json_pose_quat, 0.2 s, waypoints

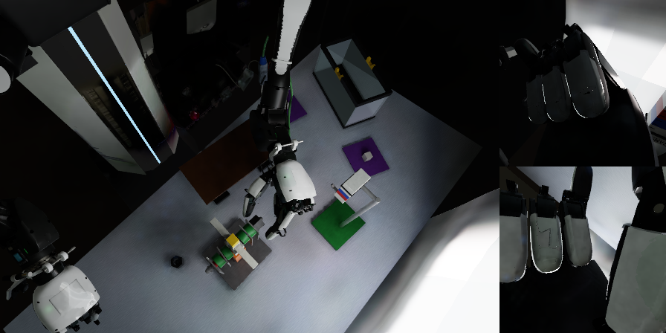R 326 -344 129, 0 10 -99, -100 4 1, 46, tips 39 103 69, 40 33 75, 23 74 8, 39 72 -5, 53 72 -17. L 452 55 167, 8 -99 -7, 97 6 22, 52, tips 28 -111 74, 30 -33 77, 19 -74 9, 32 -73 -5, 47 -73 -20. Camera 541 -50 857, -27 23 -93, 65 76 0
{"right": {"position": [0.326, -0.344, 0.129], "rotation": [0.034, -0.691, 0.721, 0.037], "gripper": 0.046, "thumb": [0.039, 0.103, 0.069], "index": [0.040, 0.033, 0.075], "middle": [0.023, 0.074, 0.008], "ring": [0.039, 0.072, -0.005], "little": [0.053, 0.072, -0.017]}, "left": {"position": [0.452, 0.055, 0.167], "rotation": [0.549, 0.554, 0.478, -0.405], "gripper": 0.052, "thumb": [0.028, -0.111, 0.074], "index": [0.030, -0.033, 0.077], "middle": [0.019, -0.074, 0.009], "ring": [0.032, -0.073, -0.005], "little": [0.047, -0.073, -0.020]}}

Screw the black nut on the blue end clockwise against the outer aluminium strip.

{"right": {"rotation": [0.035, -0.691, 0.721, 0.038], "gripper": 0.050}, "left": {"position": [0.453, 0.057, 0.172], "rotation": [0.489, 0.496, 0.540, -0.473], "gripper": 0.058, "thumb": [0.028, -0.110, 0.074], "index": [0.030, -0.034, 0.077]}}
